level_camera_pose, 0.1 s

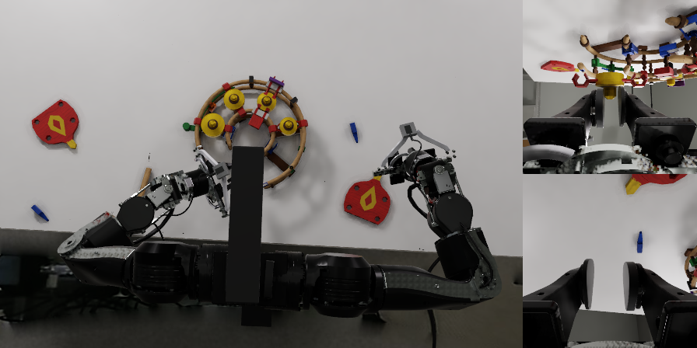R 309 1411 256, -8 89 46, -98 1 -19, 31. L -46 1448 225, 80 49 35, -40 -1 92, 16. Camera 1560, 0 99 15, 100 0 0
R577853314492589546402501481031 L488862306580549535460499592016

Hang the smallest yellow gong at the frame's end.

R577853314492588546402501481031 L489869305580550534461501592000
